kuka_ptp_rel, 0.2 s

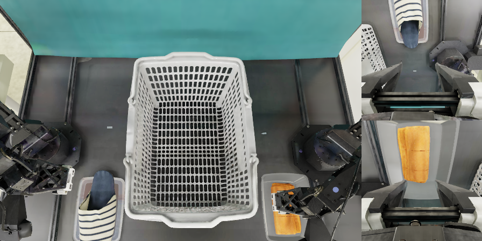R joints 46 -17 37 0 72 -45, -177 -298 136, 2 -2 -100, -1 100 -2, 50. L joints -46 -29 17 0 101 47, -148 327 292, -1 0 -100, 5 100 0, 63. Camera -239 21 953, 35 0 -94, 1 -100 0

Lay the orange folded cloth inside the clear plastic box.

R: PTP_REL {A1 -1.93, A2 -3.80, A3 -5.41, A4 0.00, A5 9.15, A6 -1.68}
R: GRIP(63.1)
L: GRIP(63.5)
